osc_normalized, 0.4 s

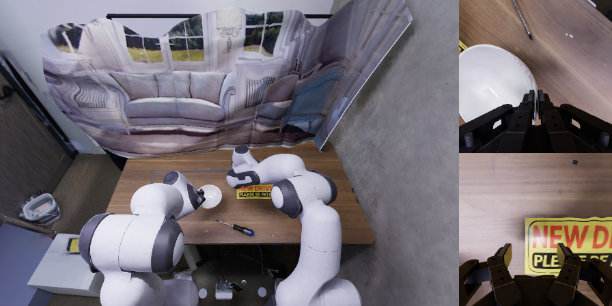R 617 -48 49, 2 -1 -100, 1 -100 1, 60. L 451 177 137, 18 -22 -96, -62 73 -29, 5. Camera -112 29 1153, 67 -1 -74, -2 -100 0

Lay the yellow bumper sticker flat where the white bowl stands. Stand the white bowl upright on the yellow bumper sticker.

[-0.037, -0.077, 0.307, -0.001, 0.002, 0.270, -0.42, 0.000, 0.000, 0.000, 0.000, 0.000, 0.000, 1.00]
